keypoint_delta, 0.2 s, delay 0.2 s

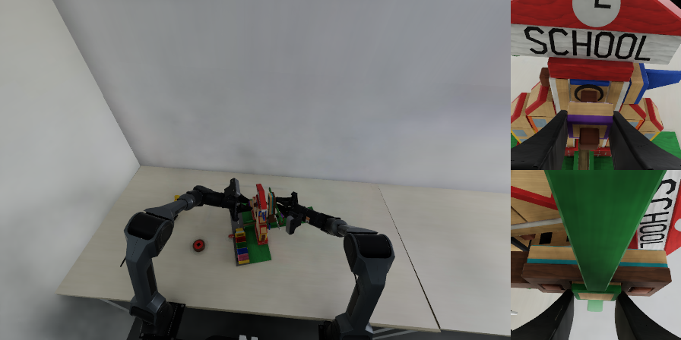R 122 726 503, -80 20 57, -5 -96 27, 30. L -3 720 485, 86 49 14, 17 0 -99, 31. Camera 906, 2 72 69, 100 -3 0

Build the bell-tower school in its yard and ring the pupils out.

R500500500499471508501529492 L502500501494501531505501470
